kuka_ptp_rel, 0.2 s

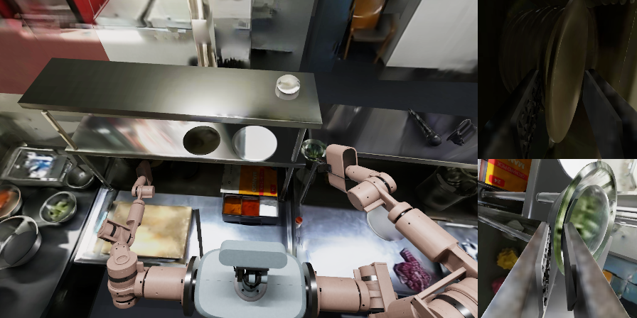R joints 90 92 -63 -104 -10 -29 106, 446 -254 648, 68 25 -69, 66 21 72, 8. L joints 36 58 132 35 132 21 -95, 734 640 104, 84 12 -53, 52 8 85, 30. Camera -116 21 1449, 57 4 -82, 6 -100 -1

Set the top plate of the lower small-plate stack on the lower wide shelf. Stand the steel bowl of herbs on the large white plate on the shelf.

R: PTP_REL {A1 -1.98, A2 3.66, A3 3.79, A4 -1.50, A5 0.77, A6 5.15, A7 1.18}
R: GRIP(0.0)
L: PTP_REL {A1 0.15, A2 0.15, A3 -0.12, A4 -0.17, A5 0.31, A6 -0.68, A7 -0.13}
L: GRIP(0.0)
